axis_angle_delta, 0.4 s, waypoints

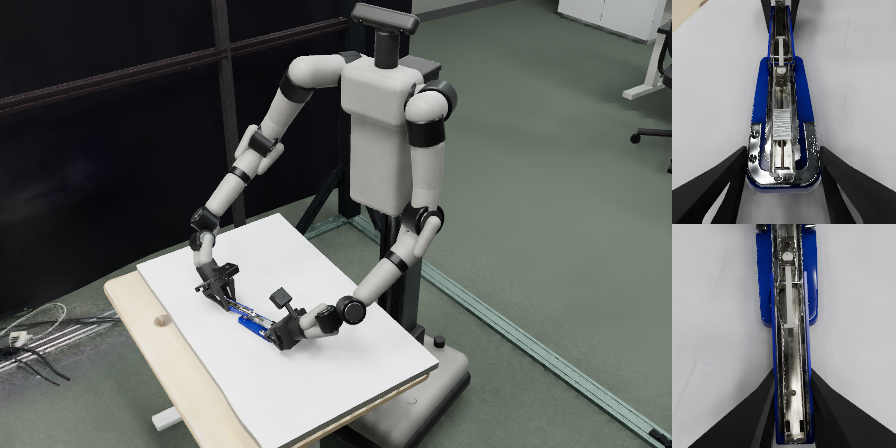R 463 -186 17, 1 64 -77, 100 -1 0, 23. L 461 -20 17, 0 -82 -57, -100 0 -1, 56. Base. Camera 1396 920 1255, -65 -51 -56, -62 78 0

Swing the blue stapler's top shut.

right position: -0.1 0.0 2.4; rotation: 0.16 0.32 -0.93 0.4; gripper: 2.2
left position: 0.0 0.0 0.0; rotation: 0.12 0.98 -0.18 0.6; gripper: 1.6
base: 0.0 0.0 0.0
